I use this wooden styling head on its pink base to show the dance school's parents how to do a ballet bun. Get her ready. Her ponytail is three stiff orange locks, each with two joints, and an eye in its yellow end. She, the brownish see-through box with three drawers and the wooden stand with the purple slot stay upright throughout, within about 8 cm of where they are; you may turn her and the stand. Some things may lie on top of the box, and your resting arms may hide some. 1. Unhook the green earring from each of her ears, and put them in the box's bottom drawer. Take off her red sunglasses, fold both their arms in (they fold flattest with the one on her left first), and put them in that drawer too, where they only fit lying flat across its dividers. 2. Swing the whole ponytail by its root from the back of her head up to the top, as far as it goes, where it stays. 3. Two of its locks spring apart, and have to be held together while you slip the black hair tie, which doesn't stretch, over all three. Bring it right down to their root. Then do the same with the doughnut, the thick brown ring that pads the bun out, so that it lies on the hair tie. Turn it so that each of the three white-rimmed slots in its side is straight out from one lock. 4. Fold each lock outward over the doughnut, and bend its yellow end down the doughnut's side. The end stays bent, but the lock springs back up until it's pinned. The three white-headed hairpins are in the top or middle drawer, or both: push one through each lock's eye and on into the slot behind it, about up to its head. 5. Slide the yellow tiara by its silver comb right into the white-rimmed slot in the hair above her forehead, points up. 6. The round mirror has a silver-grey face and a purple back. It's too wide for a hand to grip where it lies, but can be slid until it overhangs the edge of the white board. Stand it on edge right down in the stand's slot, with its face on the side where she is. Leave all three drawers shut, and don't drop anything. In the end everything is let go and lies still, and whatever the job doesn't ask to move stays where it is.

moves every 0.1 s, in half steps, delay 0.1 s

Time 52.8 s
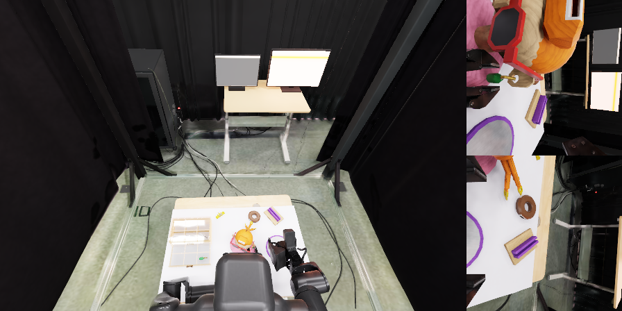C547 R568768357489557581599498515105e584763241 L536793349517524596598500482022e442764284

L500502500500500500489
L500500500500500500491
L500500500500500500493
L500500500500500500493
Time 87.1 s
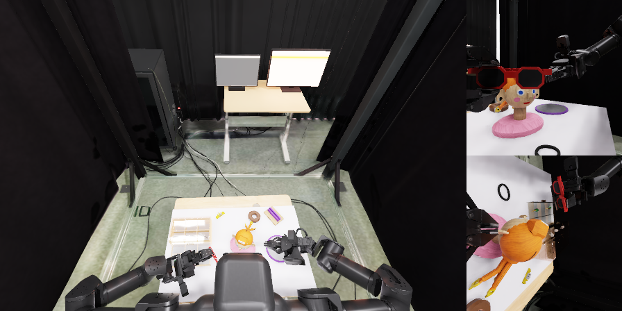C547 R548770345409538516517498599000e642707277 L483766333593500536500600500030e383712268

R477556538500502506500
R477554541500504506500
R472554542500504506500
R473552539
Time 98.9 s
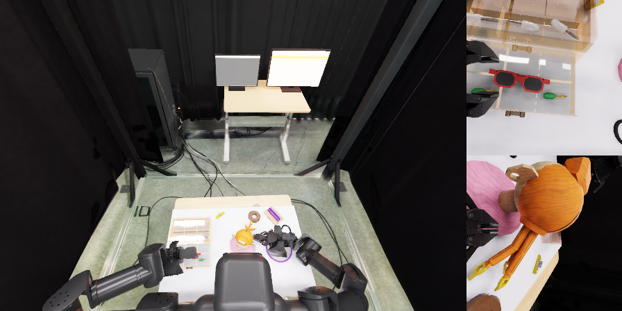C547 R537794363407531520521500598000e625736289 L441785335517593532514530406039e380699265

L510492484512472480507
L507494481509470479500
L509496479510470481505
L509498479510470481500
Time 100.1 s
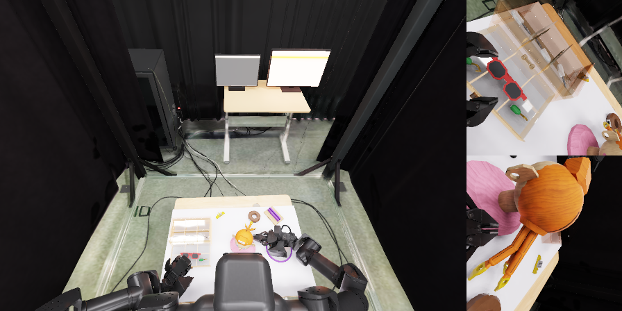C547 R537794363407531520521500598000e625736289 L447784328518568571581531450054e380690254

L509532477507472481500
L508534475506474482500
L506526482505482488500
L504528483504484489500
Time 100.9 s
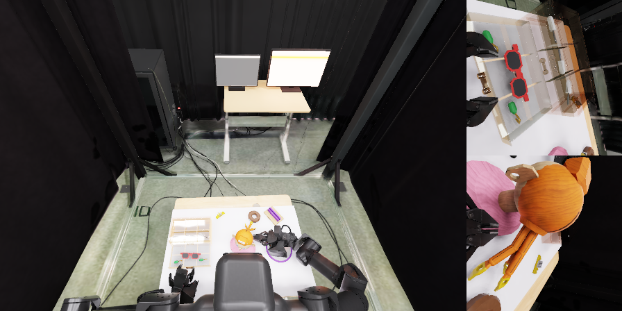C547 R537794363407531520521500598000e625736289 L449793323506554584597515483054e382709259

L507528484505482488500
L506528485507480486500
L504530486508476485500
L505528488505482488500
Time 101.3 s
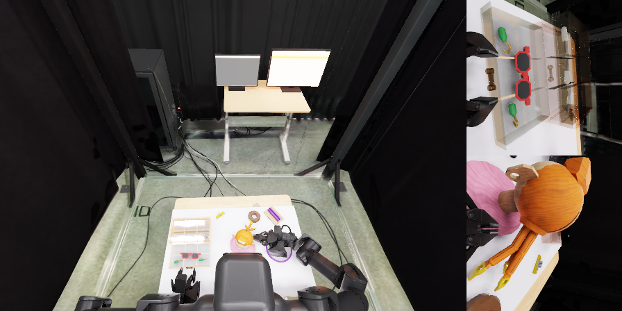C547 R537794363407531520521500598000e625736289 L450797321498549587600505499054e385719262

L503518503500492494500
L500510518500496497500
L500504521
L501502523
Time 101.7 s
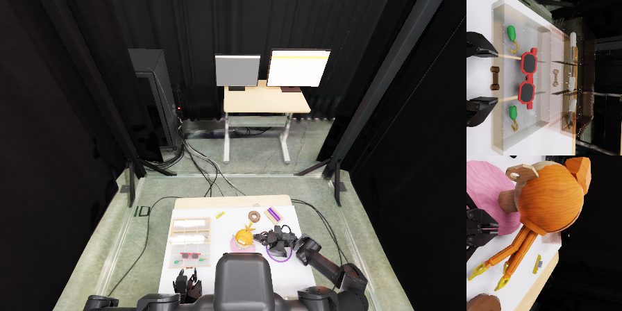C547 R537794363407531520521500598000e625736289 L450801323495547588600500506054e387725263

L499502527
L499500524
L499500524
L499500527
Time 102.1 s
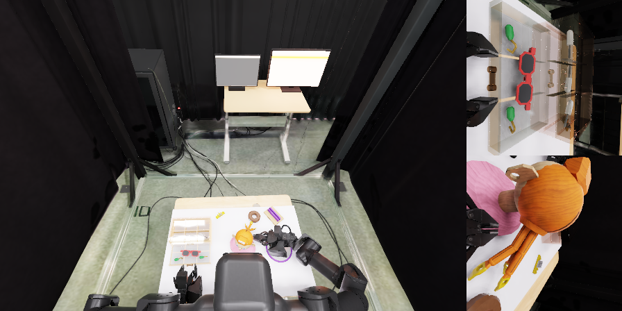C547 R537794363407531520521500598000e625736289 L450801327494547588600500506054e387726264

L500500531
L500500531
L499500524
L499498524
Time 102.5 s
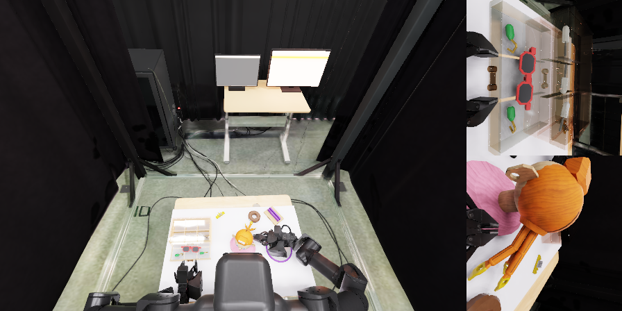C547 R537794363407531520521500598000e625736289 L450801333494547588600500506054e387726266

L499500527
L499500533
L499500533
L501500526
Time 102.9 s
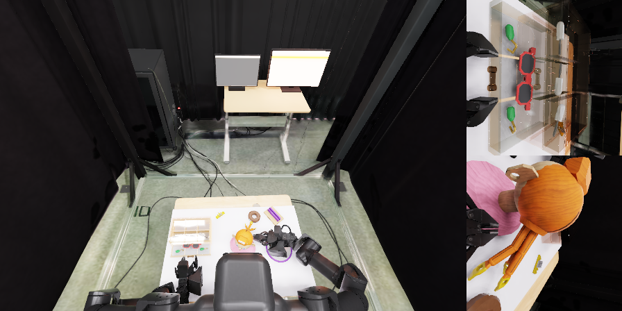C547 R537794363407531520521500598000e625736289 L449801337495547588600500506054e388726267

L499500524
L499500527
L500500531
L500500531
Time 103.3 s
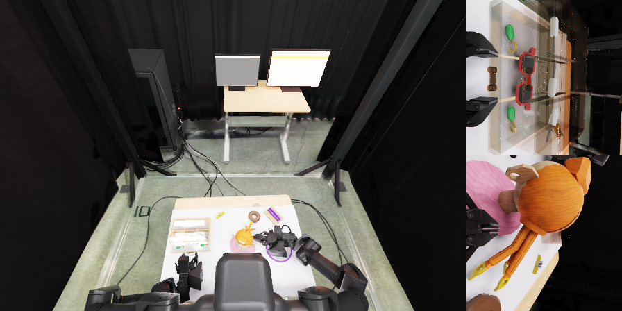C547 R537794363407531520521500598000e625736289 L449801343494547588600500506054e388726269

L499500524
L499500524
L501500526
L499498527
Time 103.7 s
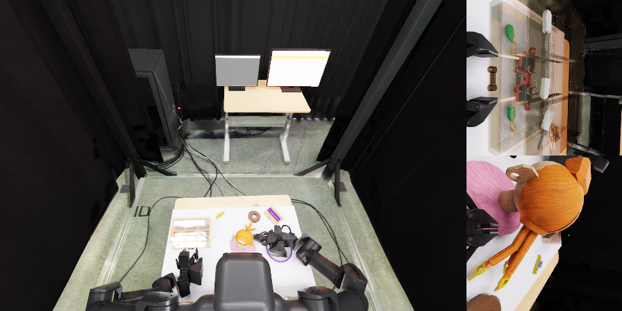C547 R537794363407531520521500598000e625736289 L449801348494547588600500506054e388727271

L499500524
L500500521
L501500504
L502498493
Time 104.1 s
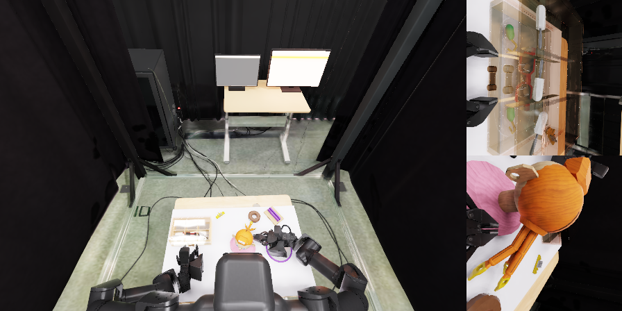C547 R537794363407531520521500598000e625736289 L448801352494547588600500506054e389727272

L503498485
L501500483
L501500483
L500500484
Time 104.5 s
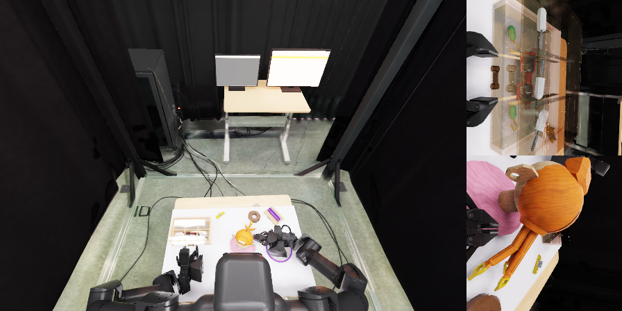C547 R537794363407531520521500598000e625736289 L449800351494547588600500506054e389727271

L501502486
L501502486
L503502487
L501502489
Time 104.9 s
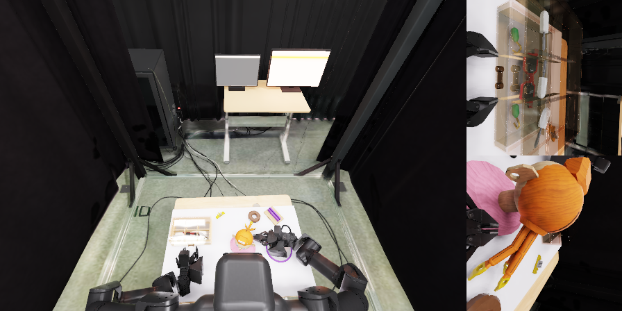C547 R537794363407531520521500598000e625736289 L449800349494547588600500506054e388726270

L501502489
L499502490
L501502489
L499500490
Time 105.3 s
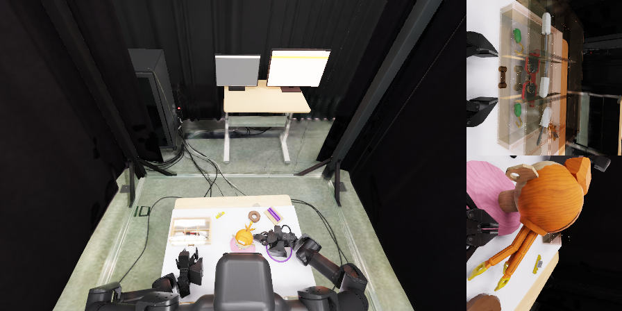C547 R537794363407531520521500598000e625736289 L449800347494547588600500506054e388726270

L501502489
L501502492
L502502490
L502500490
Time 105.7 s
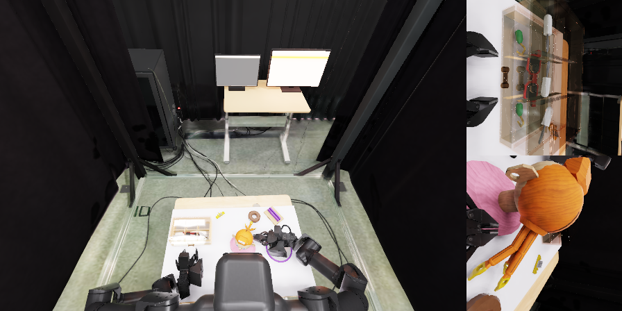C547 R537794363407531520521500598000e625736289 L449799346494547588600500506054e388726270

L501502489
L499502490
L501502492
L500502494
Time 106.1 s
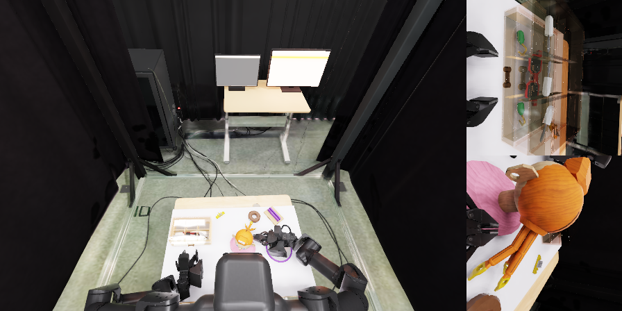C547 R537794363407531520521500598000e625736289 L449799345494547588600500506054e388726269

L500502494
L499502496
L500502497
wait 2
L508494501e500498503
L526472507493502498500e497490513
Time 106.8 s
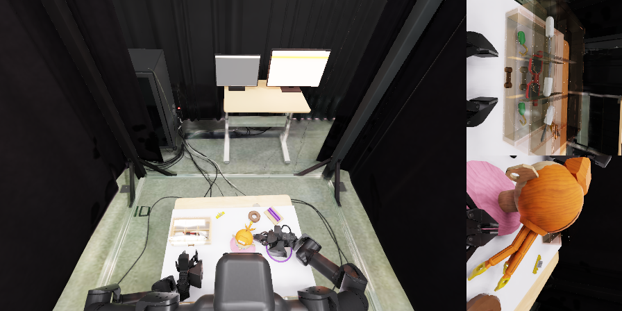C547 R537794363407531520521500598000e625736289 L449799344494547588600500506054e388725270

L554442512487504497500e495478525
L576410507486510496500e493470535
L592392485485518497500e492462538
L591384462486526502500e493458532
